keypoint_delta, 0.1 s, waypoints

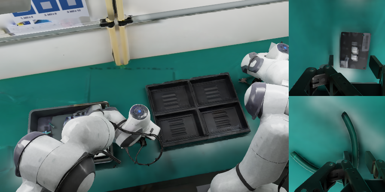R 600 1240 647, -1 100 -1, -67 -1 -74, 32. L -20 1238 355, 0 100 -1, -25 1 97, 64. Camera 1260, 0 90 43, 100 0 0

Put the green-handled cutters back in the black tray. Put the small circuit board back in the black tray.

R499505503503500500502501502 L500505502500499497498500506
